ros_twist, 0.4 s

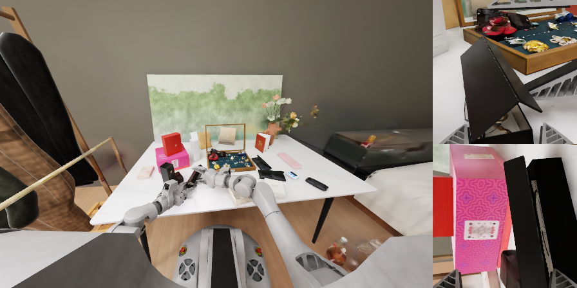R 339 155 84, 57 77 -31, -18 -25 -95, 72. L 309 187 19, 85 -41 -34, -43 -90 0, 59. Base. Camera -242 26 579, 90 1 -44, 1 -100 0

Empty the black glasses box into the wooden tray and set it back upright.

right_twist: {linear: {x: 0.000, y: 0.003, z: -0.001}, angular: {x: -0.01, y: 0.01, z: 0.00}}
right_gripper: {position: 0.072}
left_twist: {linear: {x: 0.002, y: 0.004, z: -0.003}, angular: {x: 0.01, y: 0.01, z: 0.10}}
left_gripper: {position: 0.047}
cmd_vel: {linear: {x: 0.000, y: 0.000}, angular: {z: 0.000}}
